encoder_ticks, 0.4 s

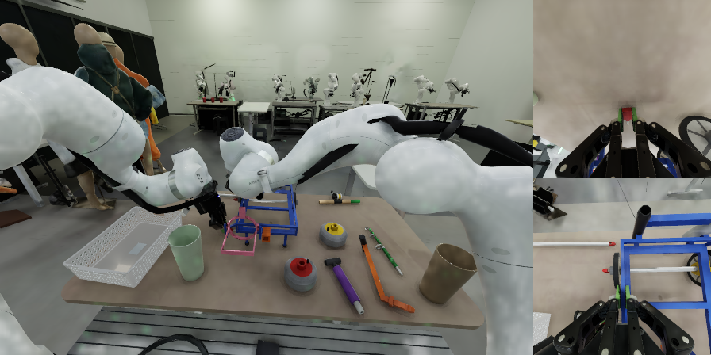R joints 29 35 21 -84 -40 130 67, 594 103 108, 44 1 -90, 1 -100 -1, 8. L joints -26 7 4 -133 -33 145 -87, 489 165 19, 1 -32 -95, 100 2 0, 19. Camera -102 -27 571, 88 4 -47, 6 -100 1
2376,2448,2290,1095,1595,3523,2816,8,1751,2131,2093,531,1675,3695,1064,19

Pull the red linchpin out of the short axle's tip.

2376,2448,2290,1095,1595,3523,2816,0,1753,2131,2090,526,1659,3706,1078,41
